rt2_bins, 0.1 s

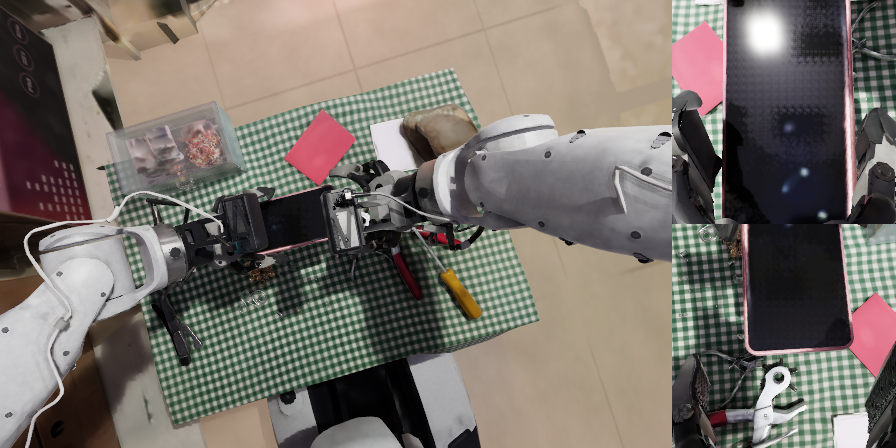R 405 -86 172, 10 71 -70, 99 -12 3, 111. L 420 18 142, 2 -80 -60, -99 6 -10, 94. Camera 374 -71 683, 3 0 -100, -29 -96 -1

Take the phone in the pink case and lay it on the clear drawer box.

0 130 123 126 125 130 121 18 133 132 129 127 129 127 141
